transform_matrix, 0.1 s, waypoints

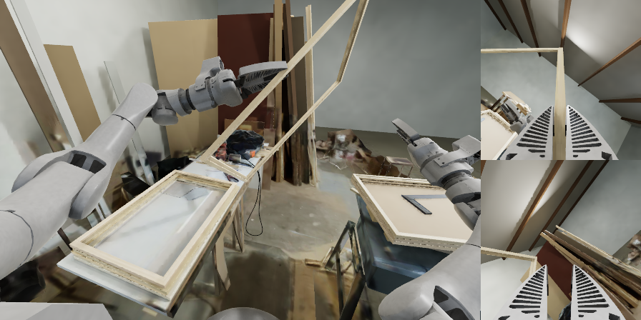R 411 -523 377, 96 -1 27, 19 -67 -72, 44. L 293 -76 555, -11 -95 30, -74 28 62, 22. Base. Camera -235 25 575, 89 0 -45, 0 -100 1
right matrix: -0.190 0.188 0.964 0.411 -0.740 -0.672 -0.015 -0.523 0.645 -0.716 0.266 0.377; gripper: 0.044
left matrix: 0.667 -0.737 -0.113 0.293 0.148 0.280 -0.949 -0.076 0.730 0.616 0.296 0.555; gripper: 0.022
base: 0.000 0.000 0.000

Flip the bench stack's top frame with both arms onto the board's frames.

right matrix: -0.161 0.430 0.888 0.417 -0.754 -0.634 0.170 -0.475 0.636 -0.643 0.427 0.407; gripper: 0.046
left matrix: 0.765 -0.632 -0.127 0.286 0.250 0.472 -0.846 -0.092 0.594 0.615 0.518 0.601; gripper: 0.000
